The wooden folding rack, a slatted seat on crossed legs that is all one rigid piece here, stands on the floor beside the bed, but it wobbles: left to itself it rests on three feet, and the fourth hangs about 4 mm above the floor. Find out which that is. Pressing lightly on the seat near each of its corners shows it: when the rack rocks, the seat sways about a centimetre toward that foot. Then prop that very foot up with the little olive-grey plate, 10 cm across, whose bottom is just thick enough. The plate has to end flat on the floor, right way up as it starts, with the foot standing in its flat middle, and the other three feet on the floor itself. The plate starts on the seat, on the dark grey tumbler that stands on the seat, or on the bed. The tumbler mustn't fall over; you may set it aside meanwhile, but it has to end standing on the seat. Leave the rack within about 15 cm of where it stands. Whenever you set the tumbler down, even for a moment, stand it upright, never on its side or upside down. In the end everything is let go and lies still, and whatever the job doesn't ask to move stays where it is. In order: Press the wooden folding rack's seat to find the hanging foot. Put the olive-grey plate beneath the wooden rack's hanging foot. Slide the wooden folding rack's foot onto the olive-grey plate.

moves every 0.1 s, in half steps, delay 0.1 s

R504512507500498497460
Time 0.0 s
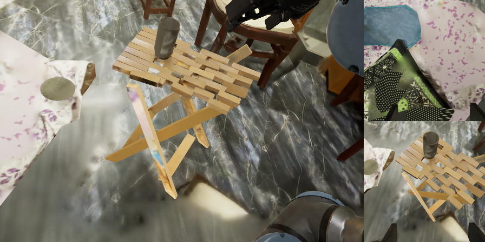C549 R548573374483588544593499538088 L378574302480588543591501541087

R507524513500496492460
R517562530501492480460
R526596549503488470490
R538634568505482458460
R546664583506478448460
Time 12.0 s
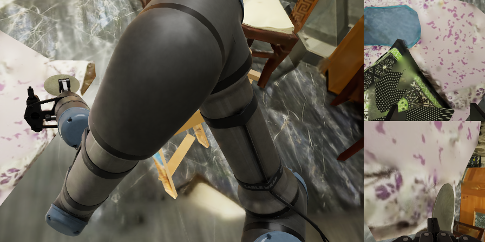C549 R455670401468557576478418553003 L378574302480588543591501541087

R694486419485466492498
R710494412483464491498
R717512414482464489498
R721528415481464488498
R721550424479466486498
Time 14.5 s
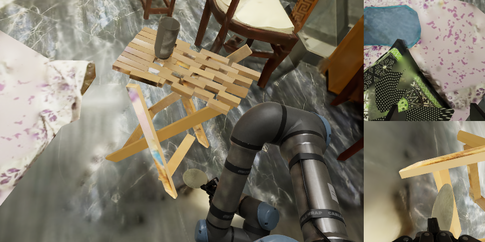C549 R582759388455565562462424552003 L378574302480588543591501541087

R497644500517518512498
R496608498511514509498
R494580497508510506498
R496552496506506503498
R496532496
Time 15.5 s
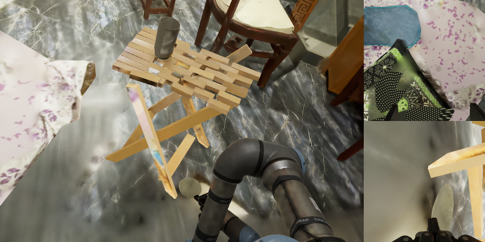C549 R582782389458556572471417548003 L378574302480588543591501541087

R499504496
R499504496
R499504496
R500502497
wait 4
R501512504
R501524507
R501530507
R501532507
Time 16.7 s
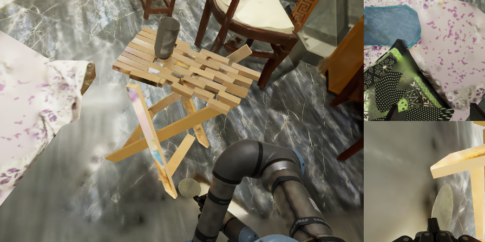C549 R582783389458556571471417548002 L378574302480588543591501541087

R501526504500500500514
R501520501500500500512
R500512500500500500512
R500508500500500500512
R500504500500500500507
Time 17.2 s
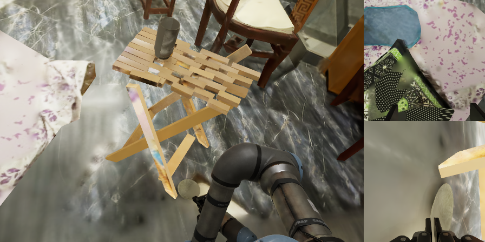C549 R582787389458556572471417548011 L378574302480588543591501541087

hold
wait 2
R506500492
R511500482
R518480475494500497500
R525460468486500494500
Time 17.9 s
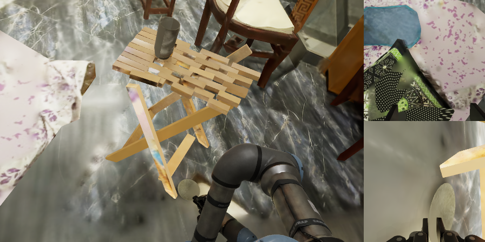C549 R583787389458556572471417548014 L378574302480588543591501541087

R518434478489482480534
R509412489494466467534
R492412500510438452534
R477416508525414442534
R464424514535396435526
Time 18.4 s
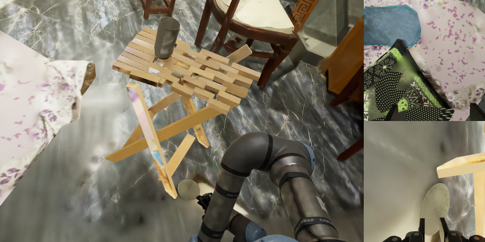C549 R584779385457564564455423546029 L378574302480588543591501541087

R455428519544386432513
R444432522545380431500
R435432524548378431500
R421432524549376430500
R411430525551376431500
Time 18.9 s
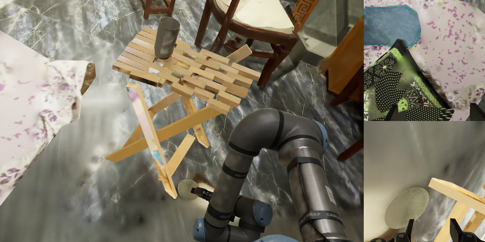C549 R577769388447569549418443493049 L378574302480588543591501541087

R398430526552376430500
R390430525554376431500
R390436525551384434500
R394440524549390438500
R408454525537418455500
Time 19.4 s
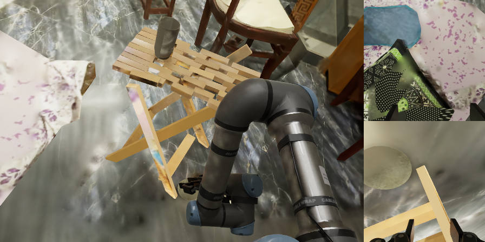C549 R563759391447578534430482431049 L378574302480588543591501541087

R420466525524446470500
R444478519513470482500
R464486514507484490500
R480490511504492496500
R490492507
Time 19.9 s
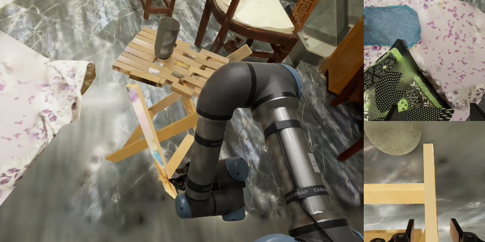C549 R552755394451582529451502413049 L378574302480588543591501541087

R494494505
R496496504
R498496504
R498496504
R498496504
R498496504
R498496504
R498496504
R500496503
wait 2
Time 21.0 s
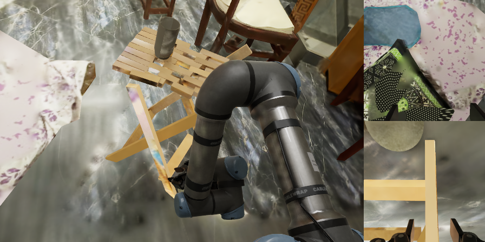C549 R551754395451582530452503412049 L378574302480588543591501541087

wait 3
R496510501
R490520504
R481532509
R475546512
R471554513
R470558514
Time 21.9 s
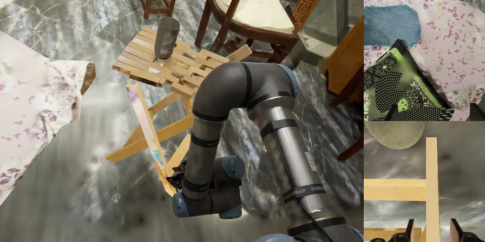C549 R549757396451582530452503412049 L378574302480588543591501541087

R471556513
R473552512
R480538508499500499460
R487528504499500499460
R494518500499500499460
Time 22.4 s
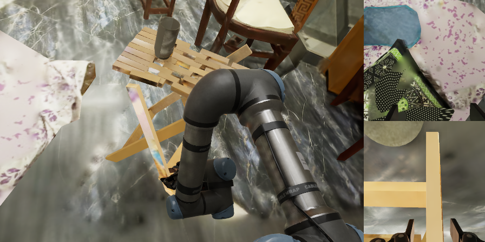C549 R545764399451582530452503412049 L378574302480588543591501541087

R497512497
R500508497499500501460
R500506497499500501473
R500506497499502501481
R500504497500502500481
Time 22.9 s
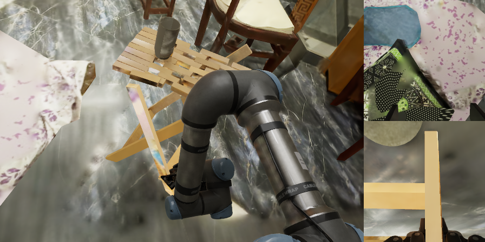C549 R545765399451582530453503412020 L378574302480588543591501541087

R500506497500502500481
R500504497
R500504497
R500504497
R500504497
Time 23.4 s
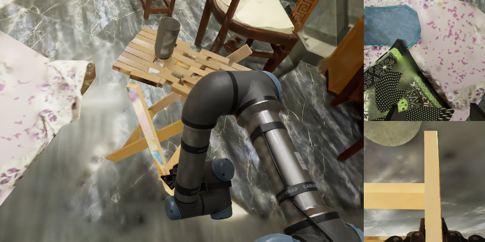C549 R544765399451582530452503412020 L378574302480588543591501541087

R500504497
R500504497
R500504497
R500504497
hold
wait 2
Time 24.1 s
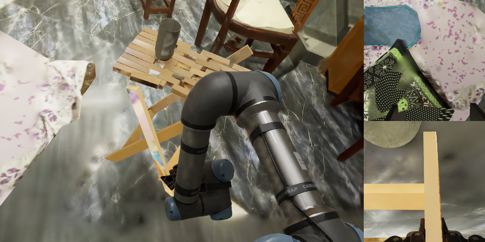C549 R545765399451582530452503413020 L378574302480588543591501541087

R500492503497498500490
R501484504494498503490
R504478507491498502490
R504470510490500504490
R515472516493496504490
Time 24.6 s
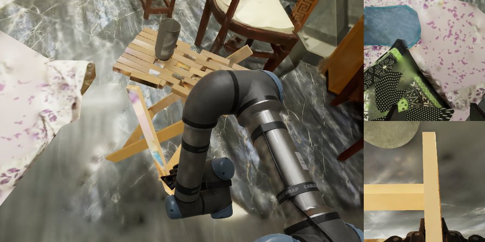C549 R545765399450582528452501412020 L378574302480588543591501541087

R526476519496494501490
R537482526499490501490
R546486529500486500490
R550488530501484501490
R551490532501484501490
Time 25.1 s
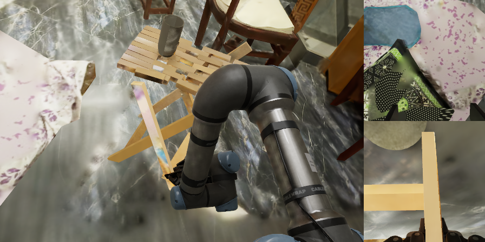C549 R549763400449583523456497410020 L378574302480588543591501541087

R551490532501484501490
R550490530501484501490
R548490529503486500490
R544490527503486500490
R533490521503490500490
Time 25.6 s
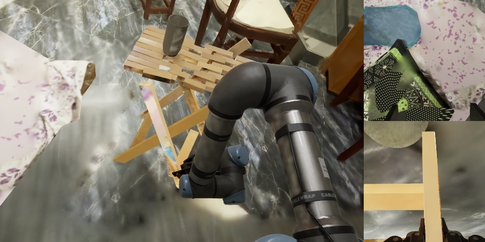C549 R556763404447583518463497407020 L378574302480588543591501541087

R522490518503492500490
R512492513
R507492510
R504492510
R502492509
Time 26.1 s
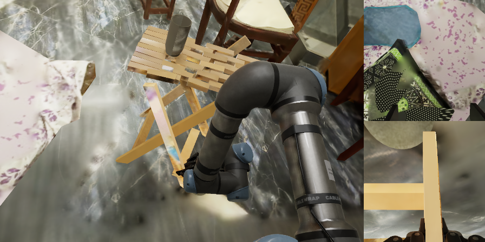C549 R559763405446583517467497406020 L378574302480588543591501541087

R502490509
R502490509
R502490509
R502490509
R501492507
R501492507
R500494506
R500494506
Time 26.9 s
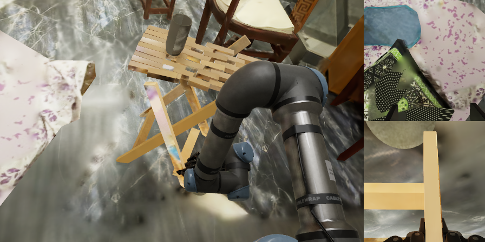C549 R560762406446583517467498406020 L378574302480588543591501541087

R498496504
R498496504
R500496503
R500496503
R500496503
R500498503
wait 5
R500492503499500501490
R500486506496502501490
R501480507494502503490
R501478507491502502490
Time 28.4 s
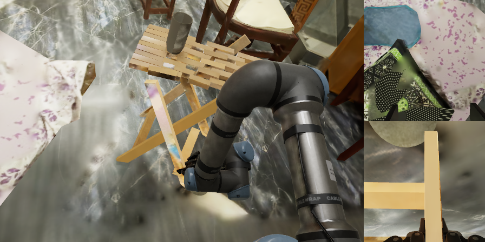C549 R560761406446582517467498406020 L378574302480588543591501541087

R511482509493498501490
R522488512494494500490
R531494515497490500490
R538498517497488500490
R542502519500486500490
